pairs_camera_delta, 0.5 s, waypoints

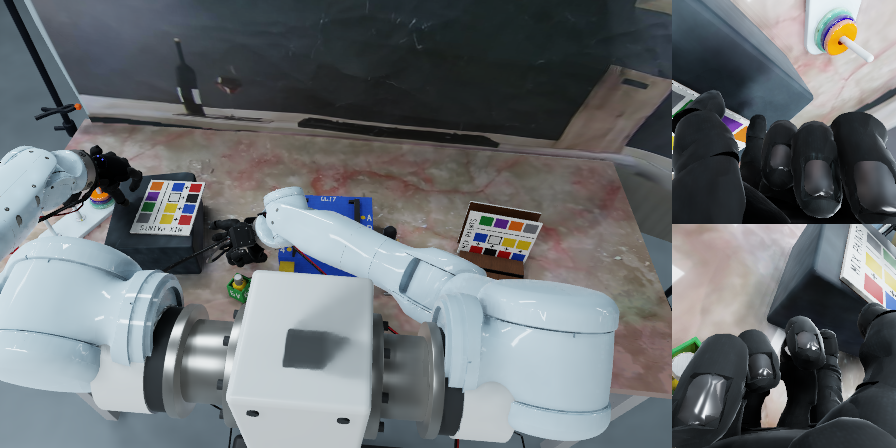R -270 18 1018, -96 -24 16, 3 -63 -77, 23, tips -28 -125 201, -5 -157 188, -7 -127 124, 12 -123 117, 18 -112 91. L -470 -63 1040, 19 63 76, 4 -77 63, 34, tips -12 126 211, 5 158 202, 4 121 123, 13 120 110, 28 119 94. Camera 915, 3 -64 -77

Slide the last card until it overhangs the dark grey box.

R: position x=+0 y=+0 z=+0 grip=+3 thumb thumb_x=+1 thumb_y=-1 thumb_z=+0 index index_x=+1 index_y=+1 index_z=-1 | L: position x=+4 y=+15 z=+14 rotation rx=+0.0 ry=+0.0 rz=-0.1 grip=+2 thumb thumb_x=+0 thumb_y=+0 thumb_z=+0 index index_x=+0 index_y=-1 index_z=+0
